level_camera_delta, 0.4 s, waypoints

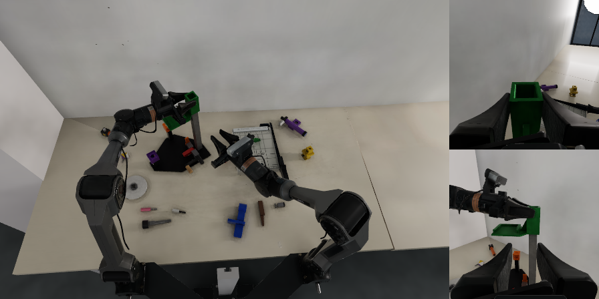R -20 719 497, -67 -5 74, 74 3 67, 29. L -122 697 635, 81 17 56, 57 1 -82, 36. Camera 992, 0 85 53, 100 0 0

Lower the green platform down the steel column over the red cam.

R500500500500500500500 L499524499499500502495
